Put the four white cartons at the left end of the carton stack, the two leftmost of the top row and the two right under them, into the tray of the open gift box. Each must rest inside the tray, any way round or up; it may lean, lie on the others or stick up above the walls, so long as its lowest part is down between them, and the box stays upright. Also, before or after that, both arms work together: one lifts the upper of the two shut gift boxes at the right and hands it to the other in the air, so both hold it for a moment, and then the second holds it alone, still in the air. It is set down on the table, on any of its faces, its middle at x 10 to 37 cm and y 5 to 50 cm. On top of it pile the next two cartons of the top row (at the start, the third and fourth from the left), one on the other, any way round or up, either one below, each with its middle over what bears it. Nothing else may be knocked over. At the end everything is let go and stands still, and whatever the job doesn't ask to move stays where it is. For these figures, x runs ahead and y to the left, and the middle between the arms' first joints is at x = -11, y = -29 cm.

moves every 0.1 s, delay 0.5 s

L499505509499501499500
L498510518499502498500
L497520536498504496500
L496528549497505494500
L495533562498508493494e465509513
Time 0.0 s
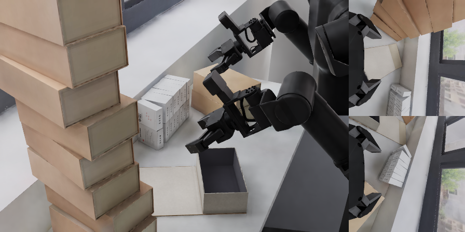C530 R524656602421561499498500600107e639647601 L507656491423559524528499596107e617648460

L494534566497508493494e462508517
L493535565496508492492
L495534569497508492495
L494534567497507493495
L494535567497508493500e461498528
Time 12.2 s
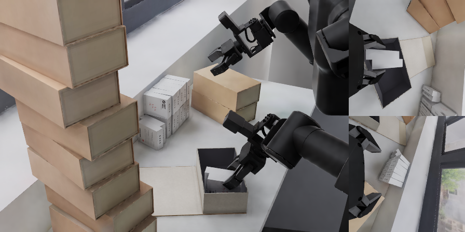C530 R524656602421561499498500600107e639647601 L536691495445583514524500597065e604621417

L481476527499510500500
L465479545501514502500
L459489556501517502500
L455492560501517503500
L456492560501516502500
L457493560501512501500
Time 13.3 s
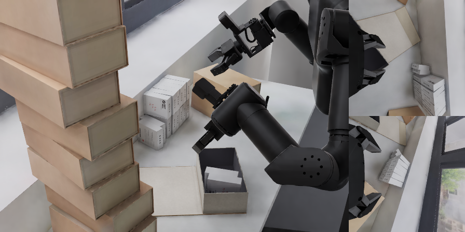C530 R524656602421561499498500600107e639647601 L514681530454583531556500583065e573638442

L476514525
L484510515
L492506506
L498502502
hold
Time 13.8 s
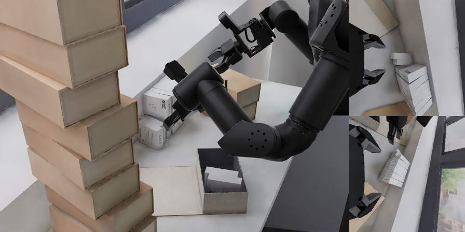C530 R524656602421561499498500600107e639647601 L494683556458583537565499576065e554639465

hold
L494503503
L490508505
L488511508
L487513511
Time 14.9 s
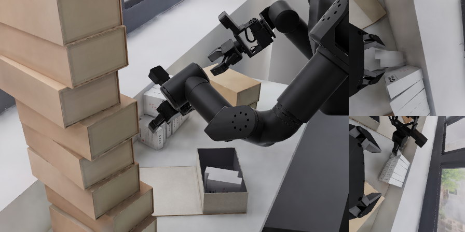C530 R524656602421561499498500600107e639647601 L485691564458583537566500575065e547635475

L499500498500500500460
L499500498500500501460
hold
hold
hold
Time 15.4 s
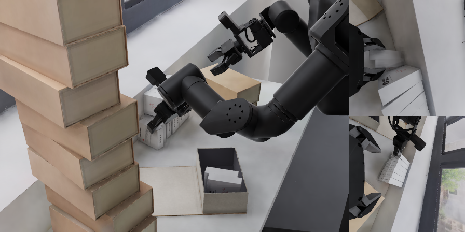C530 R524656602421561499498500600107e639647601 L483692566458583537566499575052e545633477

hold
L503494497
L505487495
L510473487
L514461480
L524462471501498500490
L534468466501496500490
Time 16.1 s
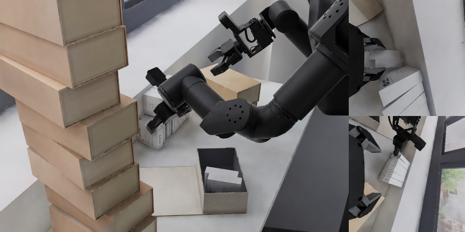C530 R524656602421561499498500600107e639647601 L484691565457583537566500575052e546633474

L545479462500495499490
L548482460501495500490
L549487460501493500490
L548488460500491499490
L549496462501488499490e544503461
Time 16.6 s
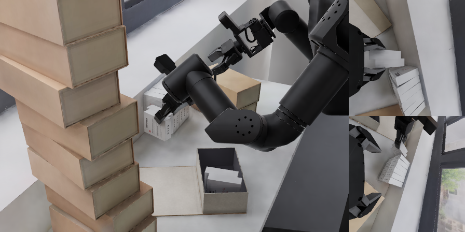C530 R524656602421561499498500600107e639647601 L494675552456583535563501577052e551636464

L546502462501484500490e550500462
L547507464500483499490
L545507467500483498490
L534506476500487498490
L523504485500492499490
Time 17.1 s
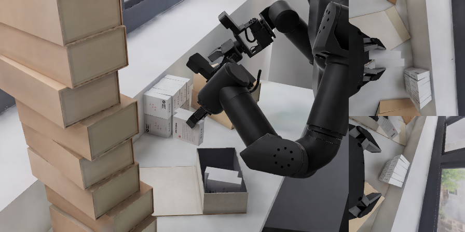C530 R524656602421561499498500600107e639647601 L518668532450582528549500587052e571641447

L511502493500497499490
L505502498
hold
hold
hold
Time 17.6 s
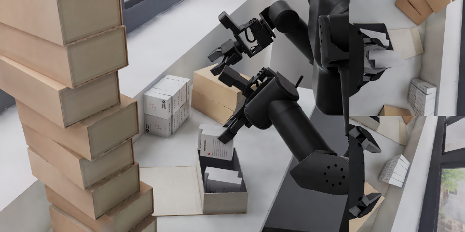C530 R524656602421561499498500600107e639647601 L535670518445582514525500597052e592640436

L500508500
L500516500
L502529500
L503537500
L504535499
L504529500e515502504
L502521500e513503505
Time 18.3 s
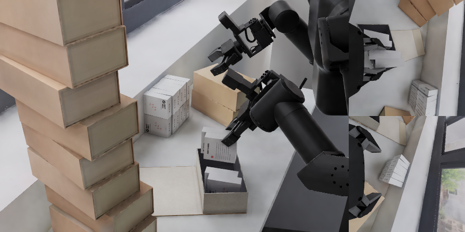C530 R524656602421561499498500600107e639647601 L536673517445582514524500597052e596639434

L503516501
L500508500
L501503501
hold
hold
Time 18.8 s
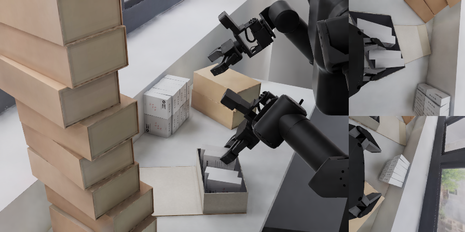C530 R524656602421561499498500600107e639647601 L536688517446583514525500597052e601639435

hold
hold
L501500501500500500514
L501500501500500500514
L500500500500500500512
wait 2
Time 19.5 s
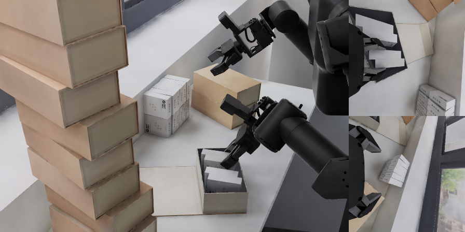C530 R524656602421561499498500600107e639647601 L536690517446583514525500597052e602640435

hold
R499501501498504499494 L500494500
R498502501497509497494 L500487500
R495503502493517495481 L499475500
R492503501490522493484 L497466500
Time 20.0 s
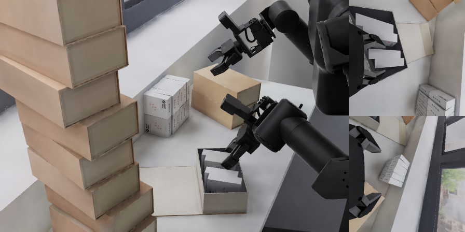C530 R524656602421561499498500600107e637648599 L536690517446583514525500597065e602640435

R492505504489525491475 L496470501
R494507512488531488483e470505514 L496478501e503505508
R495509512485538486475e471504510 L498489500e506505508
R498514513482542483483e472504504 L499497500
R503528509480540482482e480502496
R505539504482535482490e490501494
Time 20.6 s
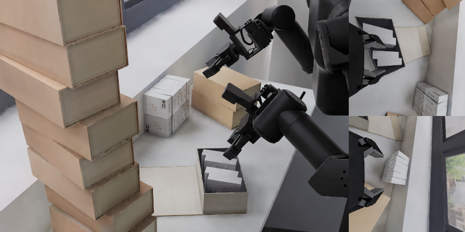C530 R522659601427567510521508598083e629651590 L537679517446583514524500597065e601640436

R502534497490517490494
R502523497496507495500
R502512499499503497500 Le505502504
R501504498e502500506 Le505502504
Re502500506
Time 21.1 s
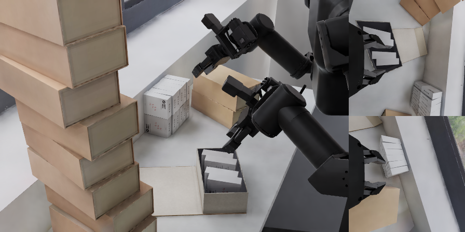C530 R520667606451582528570518569052e621652591 L537676517446583514524500597065e602641438

Re502500506
Re502500506
R505501503
R509501506500499500500
R513500511e518496526
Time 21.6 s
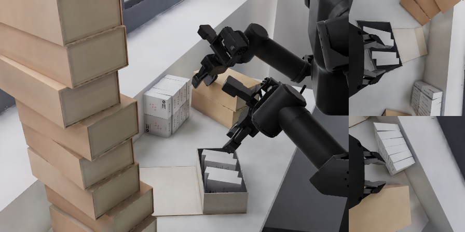C530 R520672606456585528575517564051e622652591 L537676517446583514524500597065e603642439

R514500513e521495533
R515500513
R515500512
R513500513e518491525
R512500512e518489531
R507500506
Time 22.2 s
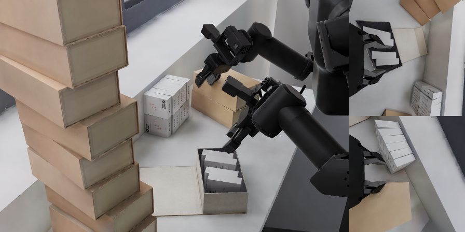C530 R525672609456585528575517564051e626651597 L537676517446583514525500597065e603642439

R503501501
hold
hold
hold
hold
